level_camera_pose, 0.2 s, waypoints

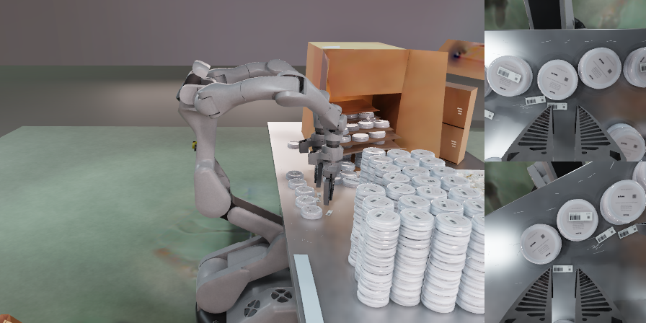R 361 748 1583, 0 100 1, 46 -1 89, 44. L 350 752 1776, 0 100 0, 2 0 100, 44. Base. Camera 809, 0 34 94, 100 0 0
R590687646500600501546499589044 L587688694500600500502500600044 B500500500

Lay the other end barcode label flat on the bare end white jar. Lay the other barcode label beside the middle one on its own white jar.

R591687645500600501545499589044 L588689693500600500502500600043 B499500499
